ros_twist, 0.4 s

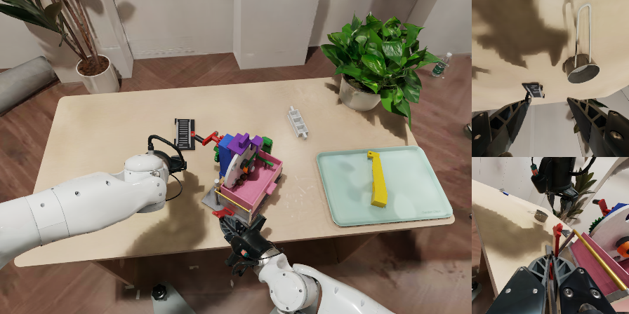R 377 30 46, 75 60 -26, 64 -59 48, 0. L 543 203 101, 69 10 -72, -4 99 10, 62. Camera 83 16 816, 53 -2 -85, -5 -100 0

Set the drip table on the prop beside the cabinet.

right_twist: {linear: {x: 0.000, y: 0.000, z: 0.000}, angular: {x: 0.00, y: 0.00, z: 0.00}}
right_gripper: {position: 0.000}
left_twist: {linear: {x: 0.110, y: -0.042, z: -0.017}, angular: {x: 0.03, y: -0.03, z: 0.00}}
left_gripper: {position: 0.063}
